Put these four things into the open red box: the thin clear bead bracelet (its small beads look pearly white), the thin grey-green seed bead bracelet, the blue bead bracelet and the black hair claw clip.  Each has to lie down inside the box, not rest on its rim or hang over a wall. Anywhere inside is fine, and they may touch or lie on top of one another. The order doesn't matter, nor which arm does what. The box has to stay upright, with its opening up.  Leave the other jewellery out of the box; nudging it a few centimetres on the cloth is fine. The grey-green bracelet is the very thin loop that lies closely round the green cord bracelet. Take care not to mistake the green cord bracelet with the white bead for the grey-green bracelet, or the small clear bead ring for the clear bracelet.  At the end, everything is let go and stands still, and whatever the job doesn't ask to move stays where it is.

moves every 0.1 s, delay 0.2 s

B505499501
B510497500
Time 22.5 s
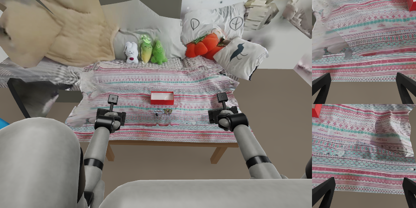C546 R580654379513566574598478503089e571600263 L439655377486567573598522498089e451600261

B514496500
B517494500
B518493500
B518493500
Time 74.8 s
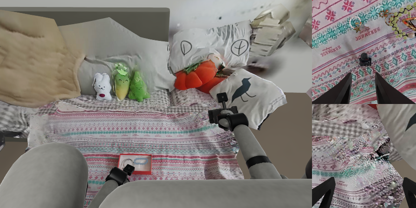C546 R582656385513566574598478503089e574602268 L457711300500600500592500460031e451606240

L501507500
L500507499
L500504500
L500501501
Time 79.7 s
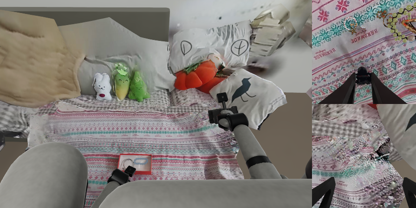C546 R582656385513566574598478503089e574602268 L459712301501600501592500462020e453607241

L500473535507487500490
L505485537506488498490
L502491533505490499490
L500493537505490500490
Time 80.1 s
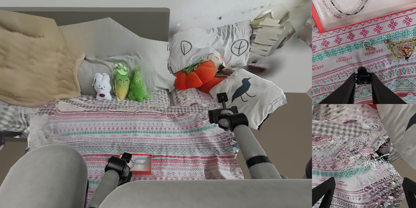C546 R582656385513566574598478503089e574602268 L459701312501600509597501477020e456608241

L501497540505490500490
L502498539506491499490
L502501541507491500490
L500506537505491500490
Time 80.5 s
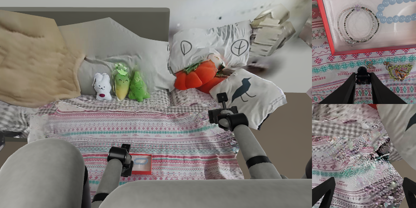C546 R582656385513566574598478503089e574602268 L459699325501599514600500491020e463609249

L502504527504494500490
L500506519503497501490
L497512511
L496514507
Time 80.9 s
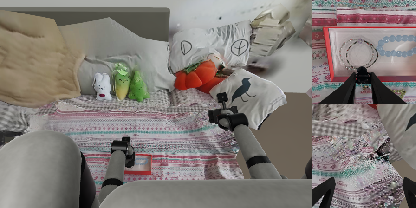C546 R582656385513566574598478503089e574602268 L460702336501598520600499500020e468608259

L497508508
L497504509
L497505508
L497506505
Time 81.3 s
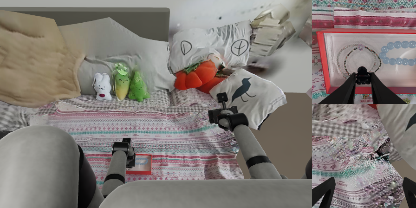C546 R582656385513566574598478503089e574602268 L460707337501598519600499501020e469606264

L497505505
L498505507
L497505507
L498502506
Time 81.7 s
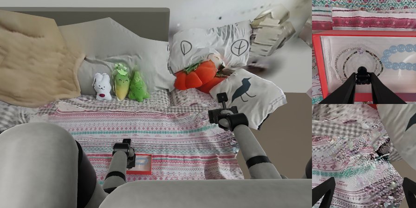C546 R582656385513566574598478503089e574602268 L460710337501598519600499501020e469605268

L498499506502500501514
L498499505502500501511
L498499504501500501509
L498499504
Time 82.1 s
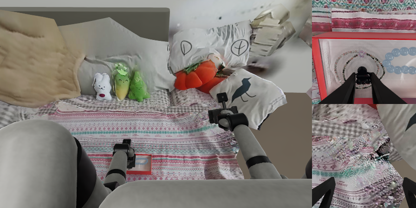C546 R582656385513566574598478503089e574602268 L460711338501598520600499501025e469604270

L498499503
L499499504
L500499502
hold
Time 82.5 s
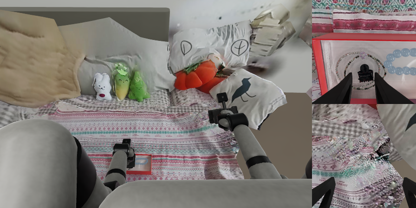C546 R582656385513566574598478503089e574602268 L459711338500598520600499501030e469604270

hold
hold
L500488497
L500476495
L499466486
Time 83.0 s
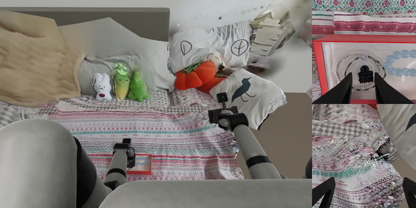C546 R582656385513566574598478503089e574602268 L459710339500598521600500501030e469605269

L495464474
L494470474
L497476479
L500489486
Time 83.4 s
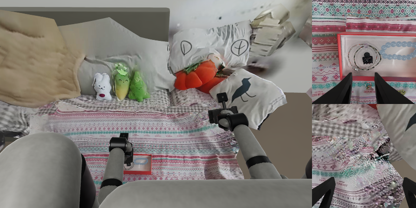C546 R582656385513566574598478503089e574602268 L458694337498597522600501502030e468609256

L504499492
L506504494
L506504495
L505503496
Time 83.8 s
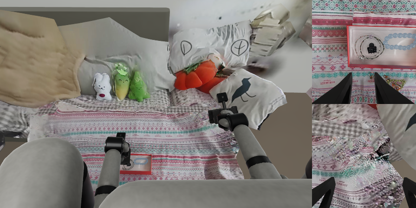C546 R582656385513566574598478503089e574602268 L456689333497597522600503502030e466610250

L505503496
L503502496
L502502497
L502502498
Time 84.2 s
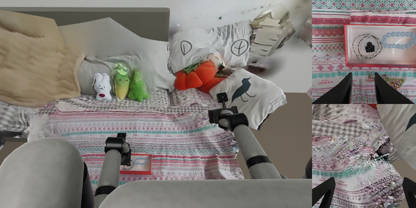C546 R582656385513566574598478503089e574602268 L457689333498598522600501502030e466610250

hold
hold
hold
hold
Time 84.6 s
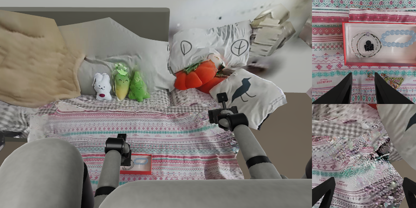C546 R582656385513566574598478503089e574602268 L457690332499598521600501501030e466610250

hold
hold
hold
hold
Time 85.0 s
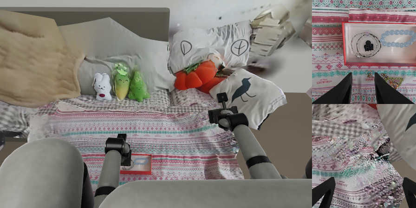C546 R582656385513566574598478503089e574602268 L457690332499598521600501501030e466610250

hold
hold
hold
hold
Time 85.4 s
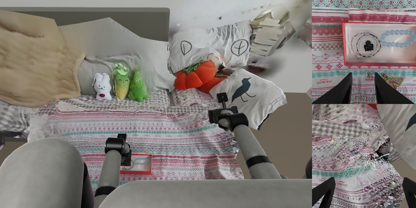C546 R582656385513566574598478503089e574602268 L457690332499598521600501501030e466610250

hold
hold
hold
hold
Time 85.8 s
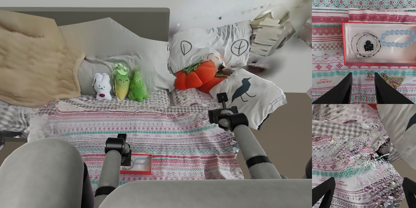C546 R582656385513566574598478503089e574602268 L457690332499598521600501501030e466610250

done
